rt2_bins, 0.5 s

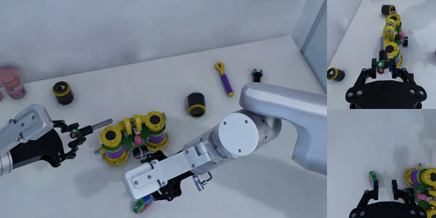R 431 -19 131, 10 61 -79, 92 25 31, 25. L 548 101 163, 41 -77 -50, -91 -33 -25, 25. Camera 205 -3 744, 53 -12 -84, -21 -98 0

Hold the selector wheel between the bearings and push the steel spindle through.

0 125 135 106 123 167 159 160 128 128 126 129 128 129 255
